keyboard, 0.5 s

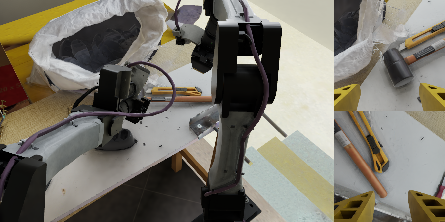R 99 569 638, -15 96 23, 44 -14 89, 36. L -102 592 534, 11 57 82, 90 30 -32, 62. Camera 701, 0 78 63, 100 0 0

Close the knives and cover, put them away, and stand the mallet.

R> r1 L> d7 f10 w12 i5 q8 l4
